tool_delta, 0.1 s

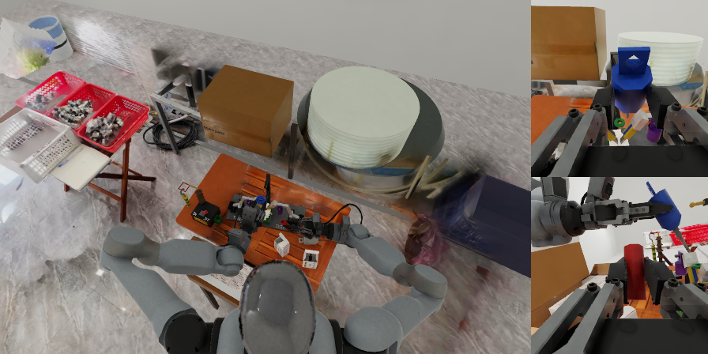R 57 1155 574, -98 -15 11, 9 17 98, 21. L -39 1100 654, 38 12 92, 92 -4 -38, 34. Camera 1338, -2 82 57, 100 2 0

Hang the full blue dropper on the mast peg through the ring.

R500500500500500500479 L497500504509499502466
